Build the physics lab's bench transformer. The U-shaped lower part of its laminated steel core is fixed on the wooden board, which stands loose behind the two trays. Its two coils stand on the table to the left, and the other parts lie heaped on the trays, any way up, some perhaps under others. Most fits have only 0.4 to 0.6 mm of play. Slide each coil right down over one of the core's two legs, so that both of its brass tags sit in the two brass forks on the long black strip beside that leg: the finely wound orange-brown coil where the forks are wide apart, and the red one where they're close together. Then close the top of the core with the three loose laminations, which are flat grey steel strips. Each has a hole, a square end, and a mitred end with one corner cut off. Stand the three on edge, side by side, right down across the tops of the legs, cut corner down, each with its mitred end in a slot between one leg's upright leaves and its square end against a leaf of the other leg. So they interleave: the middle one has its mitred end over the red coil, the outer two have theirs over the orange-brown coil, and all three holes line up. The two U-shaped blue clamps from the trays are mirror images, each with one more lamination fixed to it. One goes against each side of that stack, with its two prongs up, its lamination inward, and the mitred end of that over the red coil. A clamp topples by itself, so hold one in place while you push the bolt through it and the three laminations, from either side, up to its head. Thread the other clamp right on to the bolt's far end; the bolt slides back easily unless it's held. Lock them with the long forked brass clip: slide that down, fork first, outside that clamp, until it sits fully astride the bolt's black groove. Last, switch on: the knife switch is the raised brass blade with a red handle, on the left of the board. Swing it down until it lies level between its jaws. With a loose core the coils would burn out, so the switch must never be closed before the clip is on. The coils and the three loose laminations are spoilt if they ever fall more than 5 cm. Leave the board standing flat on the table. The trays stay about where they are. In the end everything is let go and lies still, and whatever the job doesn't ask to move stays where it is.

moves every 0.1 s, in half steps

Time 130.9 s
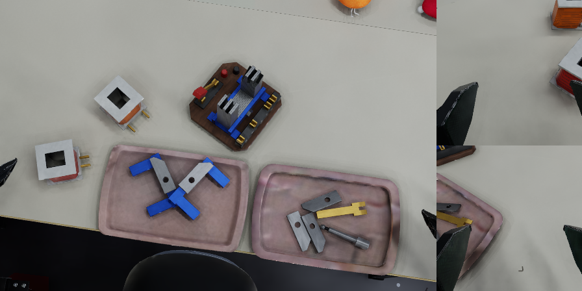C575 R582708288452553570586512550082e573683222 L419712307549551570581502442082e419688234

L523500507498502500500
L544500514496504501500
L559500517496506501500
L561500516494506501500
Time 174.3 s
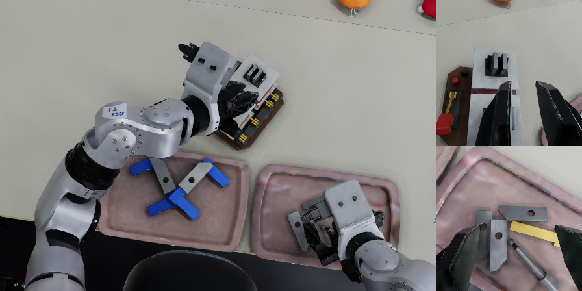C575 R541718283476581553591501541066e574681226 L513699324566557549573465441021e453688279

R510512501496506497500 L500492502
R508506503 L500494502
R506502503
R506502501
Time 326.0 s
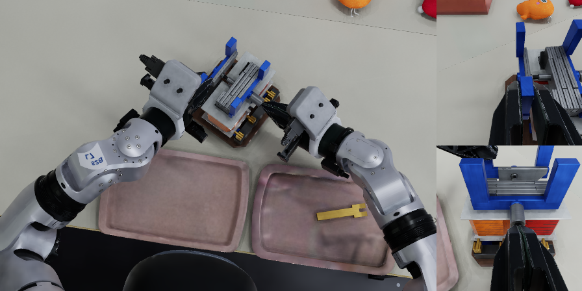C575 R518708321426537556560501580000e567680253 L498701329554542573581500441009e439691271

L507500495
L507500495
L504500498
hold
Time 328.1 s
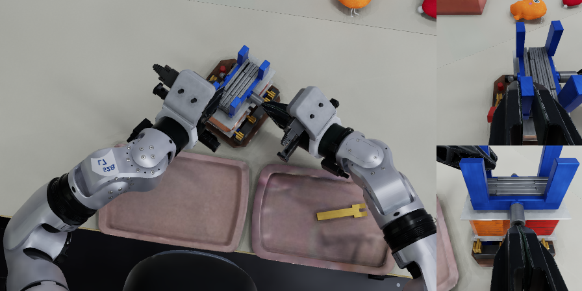C575 R518708321426537556560501580000e567680253 L502701326553543573581500441009e442693272

L505498495
L504498498
L504498498
L504498499
L504498499
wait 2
L502498500500502500514
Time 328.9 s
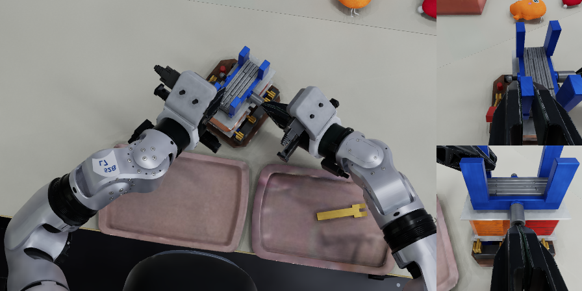C575 R518708321426537556560501580000e567680253 L502701326553543573581501441009e443693272

L502498500500502498511
L502500500500500500508
L496504501
L496504501
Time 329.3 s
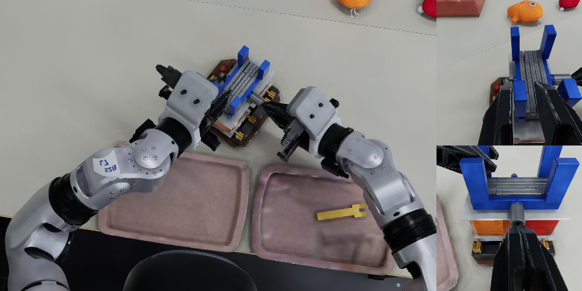C575 R518708321426537556560501580000e567680253 L503700325555542573580500440019e443693272

L496504501
L491498489
L483492480
R511496493500498498500 L478484471
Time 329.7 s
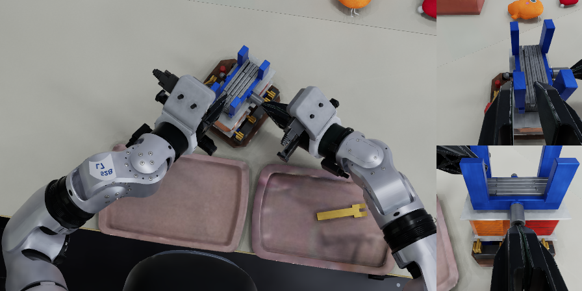C575 R518708321426537556560501580000e567680253 L502700323554543573580501440019e441693271

R522492483 L476478467499500496500
R529496476497492492514 L484484472499500494500
R529504474496488486506 L493492481497500492500
R523508479496488484500 L501496490495500491500
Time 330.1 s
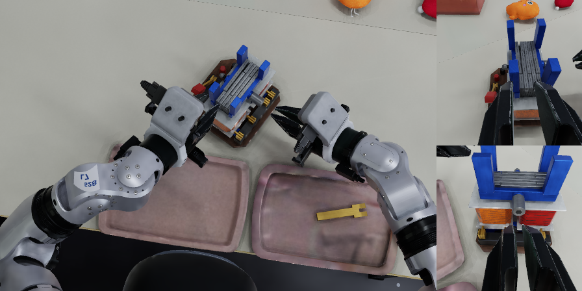C575 R521706318424539552557499582007e569678251 L499697319555542572580498440019e439693269

R522512481496490484500 L501498492495500491500
R519514479494490487500 L501498490494500489500
R523514479494490485505 L503498490494500489500
R524514481496492484506 L503498490494500489500
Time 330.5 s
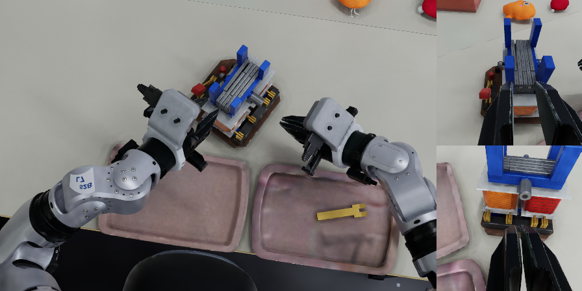C575 R524707315424546546551497586003e570675250 L499697317557541571580493440019e438694268

R522512485496492484505 L503498490494498489500
R522512483494490485500 L502500488494498489500
R524514483494490485500 L502498488494500489500
R528516482494492485500 L503498490495500491500
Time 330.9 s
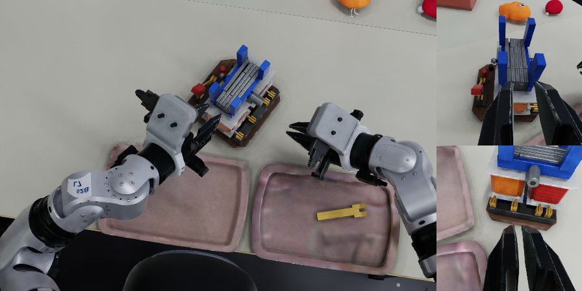C575 R527708312425552540544494590006e571673249 L500697315560540570579486440019e438696266

R526514483496492484500 L503498490495500491500
R526512484496492486505 L503500490495500491500
R524512485496494486505 L501500490495498491500
R526512484496492484500 L503498490494498489500
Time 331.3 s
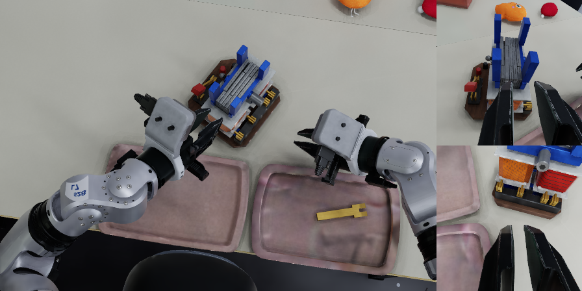C575 R530710309427559534538493592010e572671248 L501697314562539568578480441019e438697264

R528512482496492482500 L503498490494500489500
R526512483496492484500 L502500486494500489500
R526512484496494486500 L504500483492500487500
R524512483494492487500 L505498479490500483500
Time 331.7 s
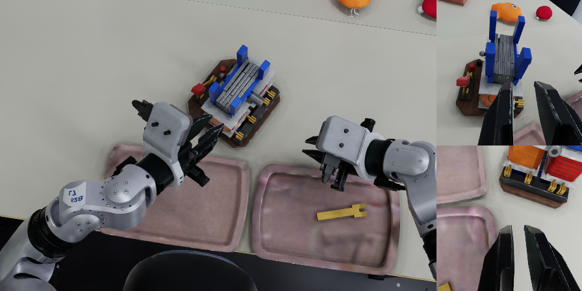C575 R533711306430565529531491595010e572670248 L501697311564537567577473442019e438699262

R528512482494490485500 L505498479489500481500
R530512482496492484506 L504498485492500487500
R528512482496492484506 L503498492497500492500
R526512483496494484506 L501500496
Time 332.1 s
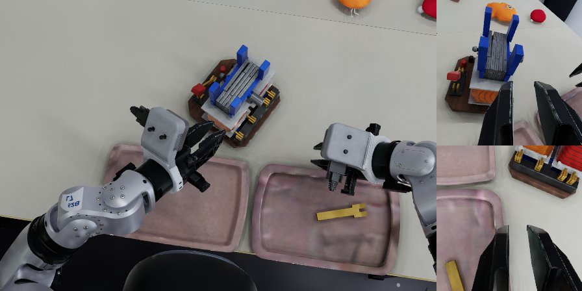C575 R536711303433570524525491596016e572669247 L502697309566535566575466443019e438700260

R526512484494494485500
R528512482494492485500
R528512480496490484500
R530512482496492484500
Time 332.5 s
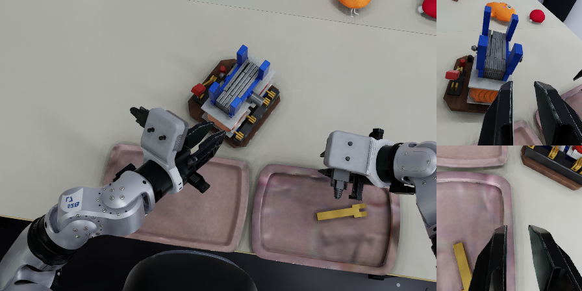C575 R539713300437576517516491598018e573667247 L502697309567535566574465443019e438700260

R526510484496494486500
R528510482496494484500
R530512480496492482500
R530512480494490483500
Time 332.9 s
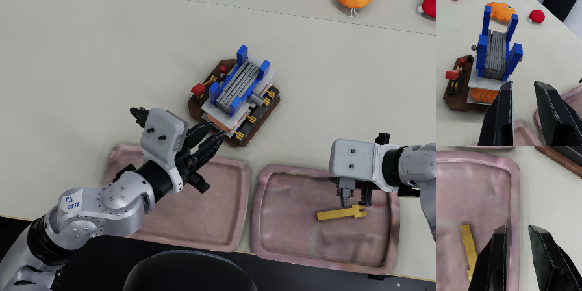C575 R542714297443581513510491599018e573666246 L502697309567535566574465443019e438700260

R528512480494490485500
R537514475493488481500
R546516468493484475500
R535512475495490480500
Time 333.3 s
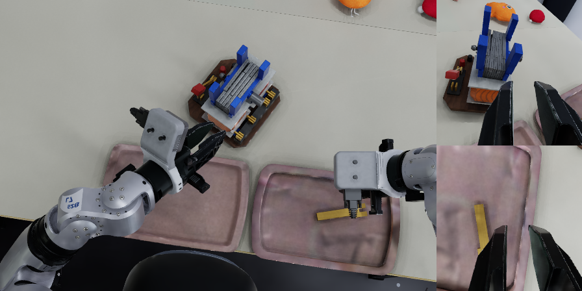C575 R547715293450587505499493600018e573665245 L502697309567535566574465443019e438700260

R533512478495490480500
R531512476493490481500
R533514476493490481500
R531512478494492483500
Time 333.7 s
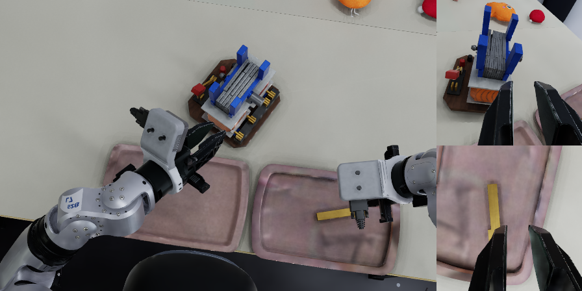C575 R551716290459591500491496600018e574664244 L502697309567535566574465443019e438700260

R522508485496496488500
R521508487497496490500
R520508485497496490500
R522508485494496489500
